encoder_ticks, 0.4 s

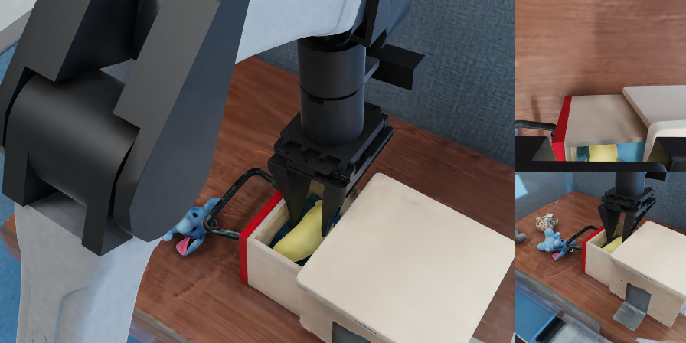R joints -2 116 92 -67 7 1, 334 -35 75, -3 -13 -99, -5 -99 13, 33. Camera 0 -178 600, 53 33 -78, 52 -85 0
2022,3373,3095,1285,2131,2055,33

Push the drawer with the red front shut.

2022,3378,3204,1182,2138,2053,36
